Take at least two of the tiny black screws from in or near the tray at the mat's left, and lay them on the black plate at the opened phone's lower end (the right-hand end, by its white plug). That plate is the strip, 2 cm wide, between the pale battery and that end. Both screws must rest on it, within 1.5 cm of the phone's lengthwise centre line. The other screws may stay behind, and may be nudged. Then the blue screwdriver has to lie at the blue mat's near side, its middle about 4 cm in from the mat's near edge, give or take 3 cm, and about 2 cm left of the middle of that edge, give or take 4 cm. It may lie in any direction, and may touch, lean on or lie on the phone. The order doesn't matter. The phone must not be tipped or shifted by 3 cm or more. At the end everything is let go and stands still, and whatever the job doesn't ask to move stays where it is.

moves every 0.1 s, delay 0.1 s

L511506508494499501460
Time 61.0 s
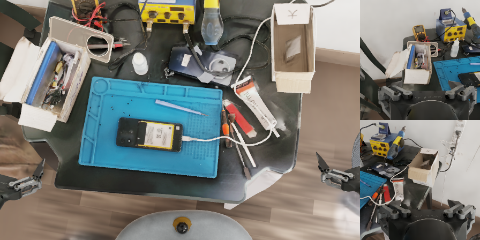C578 R585747292475560576595499531102e585702148 L412745289518558580597502477102e413694142

L523513515488498502460
L533509522488500502460e403465548
L533513518487501503460
L528516513487500503460e408451582
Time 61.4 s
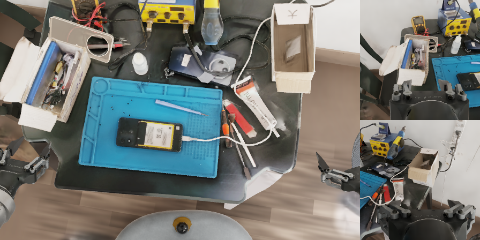C578 R585747292475560576595499531102e585702148 L421749297513570570598500481050e390688158

L529517513486500503464e431468594
L528516515486500503480
L523512516489500503491
L521513517489499503500e486502583
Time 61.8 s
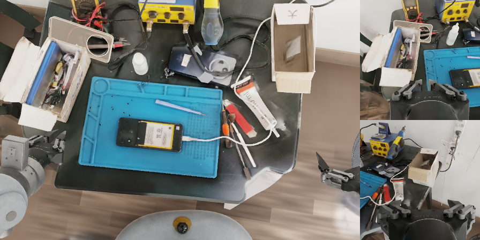C578 R585747292475560576595499531102e585702148 L432756302511583555598499482014e366678191

L523515519487498504500e502524577
L524515519487499503500e507522578
L529515523485499504500e513520588
L531517525483499505500e521517595
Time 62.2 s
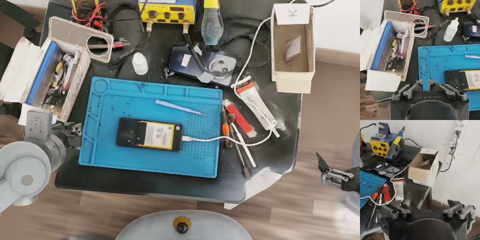C578 R585747292475560576595499531102e585702148 L439760306509589545599498485014e365682214

L529516525484499505500e525513588
L527516527485499505500e530508582
L523516526487498505500
L517516519488498504500
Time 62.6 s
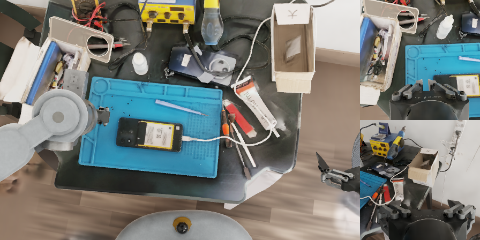C578 R585747292475560576595499531102e585702148 L452767315503597523599499488014e375687247

L519519517488498502500e527494547
L513521517489497503500
L511520514490497503500
L507514510493498502500e517486527
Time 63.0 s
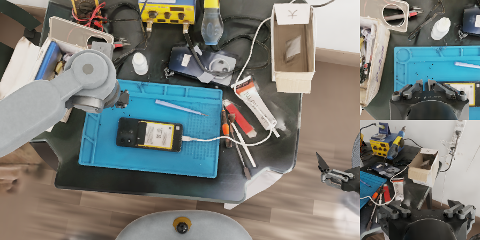C578 R585747292475560576595499531102e585702148 L460774320501600506600500490014e385686263

L504512509497499501500e511486519
L503513506498499501500
L503512503
L504509503
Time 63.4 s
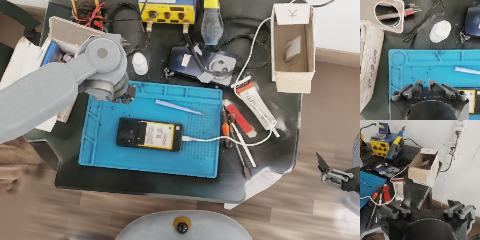C578 R585747292475560576595499531102e585702148 L462778323500600503600500492014e389683270

L503508502e506485512
L503508501499500501500e506480514
L500506503
L502506502
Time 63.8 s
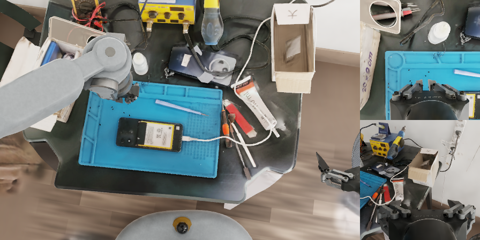C578 R585747292475560576595499531102e585702148 L463781324500600502600501491014e391679274

L502506501499500500500e506490509
L502505501e505485509
L499502502
hold
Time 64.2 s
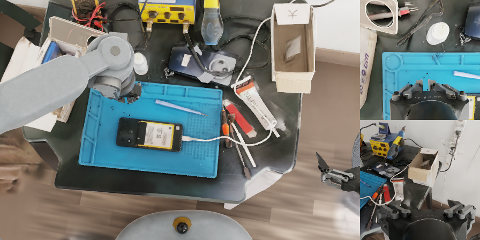C578 R585747292475560576595499531102e585702148 L463782325500600502600501491014e393676276

hold
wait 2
L500505499
L500508499
L499509499
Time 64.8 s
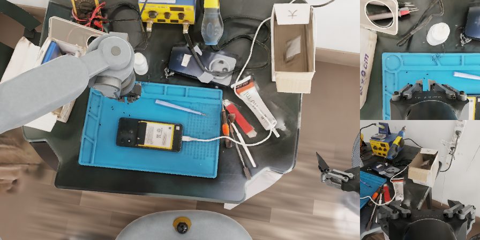C578 R585747292475560576595499531102e585702148 L464784325500600501600500492014e393676277

L499507499e503494504
L499506499e503490505
L499505501
L499505501
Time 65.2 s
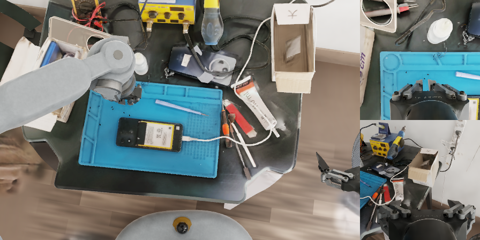C578 R585747292475560576595499531102e585702148 L464786324500600501600500492014e394675277

L499504501
L499504499
L500503499e503493504
Le502493504
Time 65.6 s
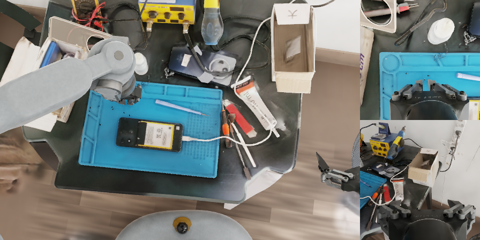C578 R585747292475560576595499531102e585702148 L463788324500600501600500492014e394675278

hold
hold
hold
L500501500500500500495
L500501500500500500495
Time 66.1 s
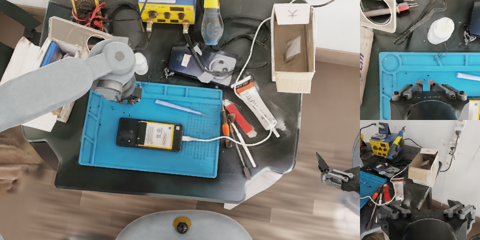C578 R585747292475560576595499531102e585702148 L463788324499600501600501492012e395673279

L500500500500500500495
L501500500500500500495
L501500500500500500495
hold
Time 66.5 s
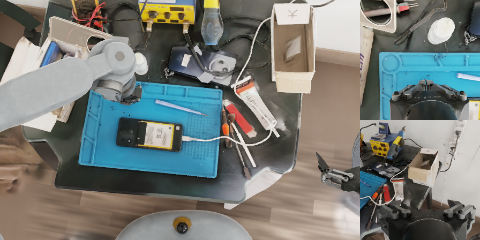C578 R585747292475560576595499531102e585702148 L464788324500600502600501492003e395673279

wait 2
L499493500500500500509
L499487500
L500482501
L501481501
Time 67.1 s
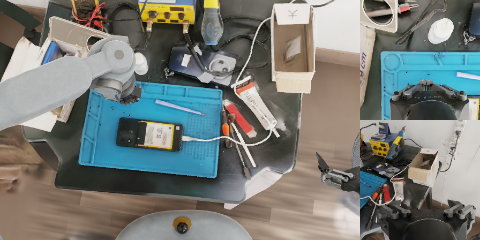C578 R585747292475560576595499531102e585702148 L463785324499600501600501492003e394672279

L501488501
L500495500e500493501
Le500495501
hold
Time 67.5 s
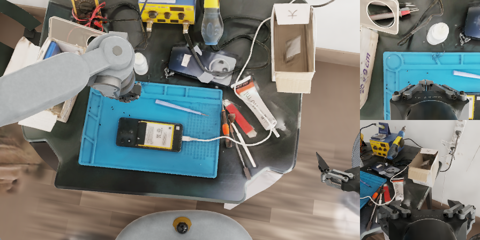C578 R585747292475560576595499531102e585702148 L463781324499600501600501492003e394669279

hold
hold
L511499491500501500500
L523498483500502500500
L532498476499504500500
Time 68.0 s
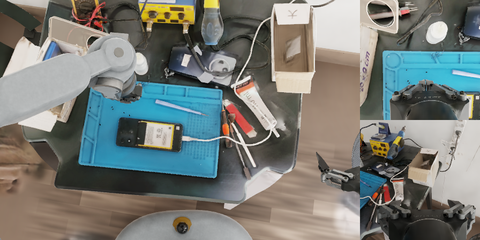C578 R585747292475560576595499531102e585702148 L466781323499600502600501492003e394669279

L532499475499504500500
L529499477500504500500
L529499477500504500500
L530499476500504500500
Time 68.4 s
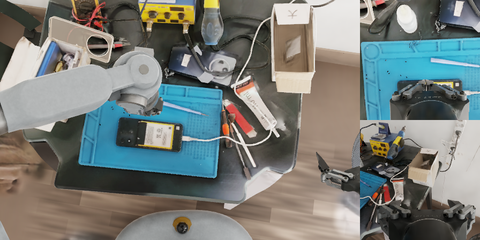C578 R585747292475560576595499531102e585702148 L478780314499600502599501487003e400671283

L530499475499504499500
L527500477499503499500
L523501481500503500500
L520502484
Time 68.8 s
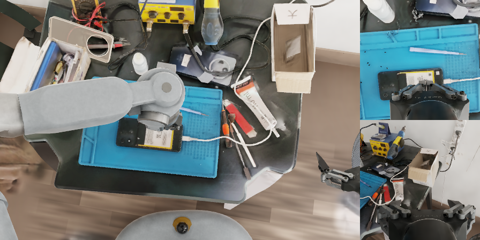C578 R585747292475560576595499531102e585702148 L490780305500600501598500483003e406673286

L516502487
L510502491500502500500
L506505495
L504508497
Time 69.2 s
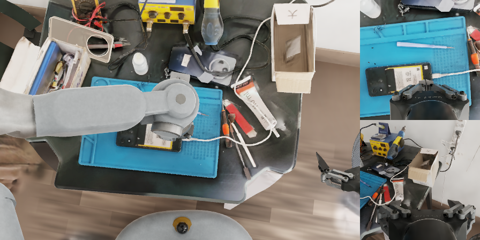C578 R585747292475560576595499531102e585702148 L495781302500600501598500481003e410674288

L503509497
L502508499
L502507499
L502507499
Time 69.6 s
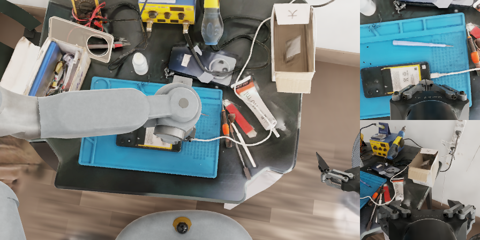C578 R585747292475560576595499531102e585702148 L496784301500600501598500480003e411676288

L502507499
L501505499
L501503500
hold
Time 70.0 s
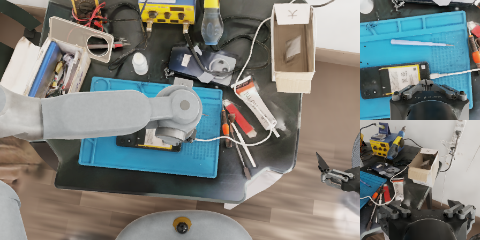C578 R585747292475560576595499531102e585702148 L496786300500600501598500480003e412677288

hold
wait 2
L500500500500500500514
L500500500500500500511
L500500500500500500507
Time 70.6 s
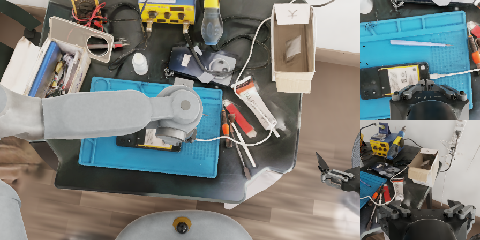C578 R585747292475560576595499531102e585702148 L496786301500600501598500480013e412677288

hold
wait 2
L495488504500501500500
L490477508
L482480518500503500500
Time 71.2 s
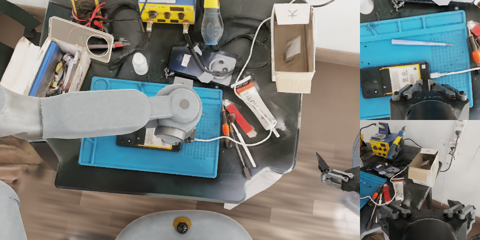C578 R585747292475560576595499531102e585702148 L494782302500600501598501479014e410675287

L476491523500504500500
L474497524500503500500
L473498525501502500500
L473499525501503500500
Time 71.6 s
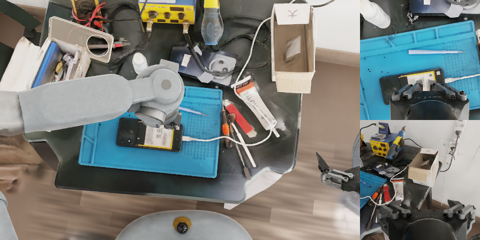C578 R585747292475560576595499531102e585702148 L485779310500600501596500473014e404671285

L472500525500503501500
L473500524500503500500
L475500523
L477500520500501500500e503460507
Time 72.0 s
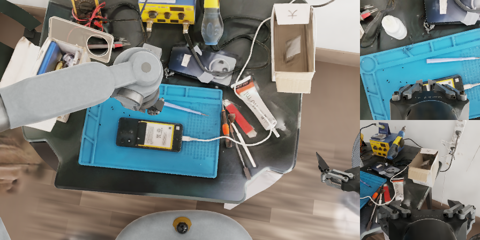C578 R585747292475560576595499531102e585702148 L475780319501600501595500469014e401666284

L481499517500502501500e511453512
L486499512
L490504508
L494507505e506491503
